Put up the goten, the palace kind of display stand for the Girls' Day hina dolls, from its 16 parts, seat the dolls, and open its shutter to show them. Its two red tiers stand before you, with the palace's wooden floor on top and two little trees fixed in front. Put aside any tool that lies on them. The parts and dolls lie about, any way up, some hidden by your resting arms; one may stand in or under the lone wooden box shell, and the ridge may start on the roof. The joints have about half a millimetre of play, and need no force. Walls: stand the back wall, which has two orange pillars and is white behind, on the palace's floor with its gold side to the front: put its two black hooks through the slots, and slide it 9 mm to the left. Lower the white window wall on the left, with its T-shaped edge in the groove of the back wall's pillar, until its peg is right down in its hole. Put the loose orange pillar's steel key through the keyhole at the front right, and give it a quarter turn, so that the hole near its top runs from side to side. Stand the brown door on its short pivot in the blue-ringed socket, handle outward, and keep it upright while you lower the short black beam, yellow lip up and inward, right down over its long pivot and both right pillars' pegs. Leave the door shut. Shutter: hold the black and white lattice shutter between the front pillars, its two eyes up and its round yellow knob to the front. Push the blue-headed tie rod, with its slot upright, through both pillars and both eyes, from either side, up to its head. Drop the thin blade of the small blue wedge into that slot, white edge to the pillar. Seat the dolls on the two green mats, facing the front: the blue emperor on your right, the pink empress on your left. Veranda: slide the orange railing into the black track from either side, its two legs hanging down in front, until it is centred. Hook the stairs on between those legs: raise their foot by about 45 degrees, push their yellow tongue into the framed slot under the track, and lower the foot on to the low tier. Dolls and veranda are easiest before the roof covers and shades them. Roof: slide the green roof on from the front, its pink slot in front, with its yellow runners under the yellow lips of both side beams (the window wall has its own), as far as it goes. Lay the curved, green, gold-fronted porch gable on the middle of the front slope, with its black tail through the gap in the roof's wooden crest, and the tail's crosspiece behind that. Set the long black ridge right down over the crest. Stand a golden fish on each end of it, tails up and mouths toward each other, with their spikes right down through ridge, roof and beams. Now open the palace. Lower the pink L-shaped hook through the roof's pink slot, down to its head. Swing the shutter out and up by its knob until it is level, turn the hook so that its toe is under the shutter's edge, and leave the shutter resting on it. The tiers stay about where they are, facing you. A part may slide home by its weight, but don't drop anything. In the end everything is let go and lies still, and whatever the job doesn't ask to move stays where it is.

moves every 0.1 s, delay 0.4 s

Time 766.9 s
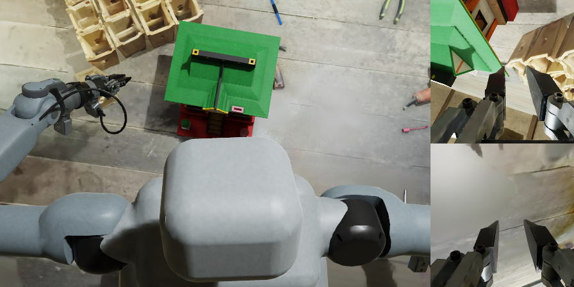C580 R628858265478587544404472509027e641703248 L430812355552570550415539535021e363704251

R526511484491505492500 L440529485490477504500
R518517495494503495500 L440529485490476504500
R512517501497502497500 L440531483490476503500
R511512503499501497500 L442531484490477503500
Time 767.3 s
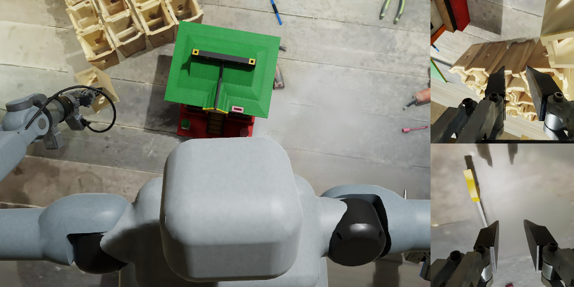C580 R645859251501597524404494526027e642699252 L407823349531580552407537498021e362699249

R507506502 L441533483489477504500
R503502502e500501494 L442532484490476504500
R502500502 L443532483490476503500
L443532483490476503500
